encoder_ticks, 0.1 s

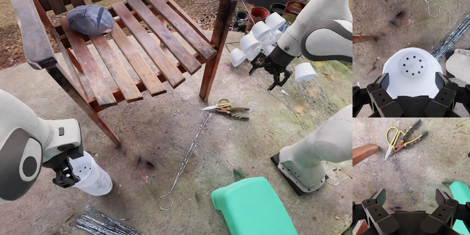R joints 14 -45 -5 -154 17 112 31, 311 -371 351, 0 33 -95, -95 -29 -10, 85. L joints -9 -45 -11 -144 -9 97 36, 284 354 399, -4 0 -100, -99 12 4, 78. Camera 18 156 969, 42 -22 -88, -45 -89 0
2202,1532,1993,290,2236,3322,2403,85,1941,1539,1925,413,1951,3155,2462,78

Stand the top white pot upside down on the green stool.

2265,1521,1958,286,2311,3316,2326,85,1936,1527,1889,433,1914,3106,2378,78
